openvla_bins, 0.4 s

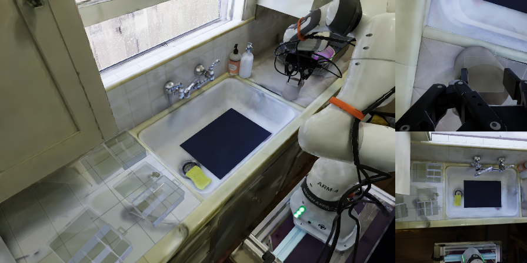R 492 -256 1283, 0 69 72, -86 -37 35, 49. Camera 868, 0 -69 -73

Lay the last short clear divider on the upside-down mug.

128 128 129 128 128 128 25
